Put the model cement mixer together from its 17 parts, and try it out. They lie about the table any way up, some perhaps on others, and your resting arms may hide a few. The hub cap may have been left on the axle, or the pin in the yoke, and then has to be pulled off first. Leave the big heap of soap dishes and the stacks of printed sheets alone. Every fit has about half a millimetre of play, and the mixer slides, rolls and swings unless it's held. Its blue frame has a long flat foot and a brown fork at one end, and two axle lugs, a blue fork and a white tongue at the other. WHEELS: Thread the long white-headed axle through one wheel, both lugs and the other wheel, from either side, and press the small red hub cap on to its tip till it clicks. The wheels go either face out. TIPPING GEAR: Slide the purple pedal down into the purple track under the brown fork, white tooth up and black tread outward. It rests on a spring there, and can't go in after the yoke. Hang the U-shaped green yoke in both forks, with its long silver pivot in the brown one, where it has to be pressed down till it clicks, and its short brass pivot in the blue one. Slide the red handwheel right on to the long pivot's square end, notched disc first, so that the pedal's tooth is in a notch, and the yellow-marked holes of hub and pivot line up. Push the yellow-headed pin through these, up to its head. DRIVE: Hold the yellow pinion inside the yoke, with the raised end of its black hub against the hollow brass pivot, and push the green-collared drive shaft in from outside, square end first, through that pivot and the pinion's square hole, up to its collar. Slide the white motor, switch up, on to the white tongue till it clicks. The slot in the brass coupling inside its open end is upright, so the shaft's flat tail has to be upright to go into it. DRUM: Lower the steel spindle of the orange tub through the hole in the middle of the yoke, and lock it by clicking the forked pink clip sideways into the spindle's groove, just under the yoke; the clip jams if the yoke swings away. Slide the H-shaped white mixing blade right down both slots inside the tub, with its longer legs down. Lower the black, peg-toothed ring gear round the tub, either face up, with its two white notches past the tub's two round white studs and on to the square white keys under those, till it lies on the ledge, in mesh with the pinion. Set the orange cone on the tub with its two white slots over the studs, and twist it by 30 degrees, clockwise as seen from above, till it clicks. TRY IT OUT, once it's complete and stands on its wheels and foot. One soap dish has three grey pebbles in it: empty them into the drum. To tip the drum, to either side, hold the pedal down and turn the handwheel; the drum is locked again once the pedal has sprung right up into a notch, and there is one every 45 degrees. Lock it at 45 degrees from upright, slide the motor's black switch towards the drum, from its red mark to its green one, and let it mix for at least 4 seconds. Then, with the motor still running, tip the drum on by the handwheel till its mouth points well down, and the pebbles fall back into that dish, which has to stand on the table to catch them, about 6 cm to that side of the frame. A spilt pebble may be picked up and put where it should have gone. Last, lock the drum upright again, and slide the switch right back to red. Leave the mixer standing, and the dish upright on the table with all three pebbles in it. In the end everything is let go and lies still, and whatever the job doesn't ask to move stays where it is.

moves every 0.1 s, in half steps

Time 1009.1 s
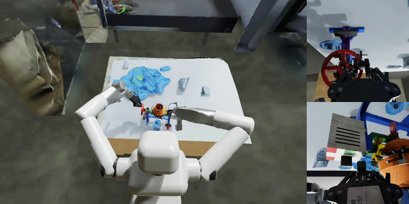C560 R532772386489586550402500479000e607693319 L473782402550586493515500599013e409697339

hold
hold
hold
hold
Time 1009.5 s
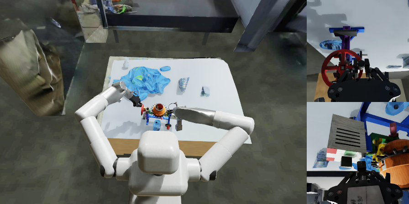C560 R532773386489586550402500479000e607693319 L473782402550586493515500599013e409697339

hold
hold
hold
hold
